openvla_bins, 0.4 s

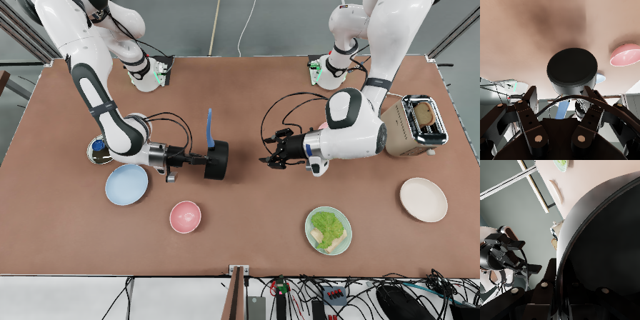R -97 4 753, 98 11 18, -16 -15 98, 7. L 87 -34 709, -68 5 73, -27 91 -32, 71. Camera 940, -1 -33 -94

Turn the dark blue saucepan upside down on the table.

170 132 137 147 157 140 1 128 128 128 128 128 128 208
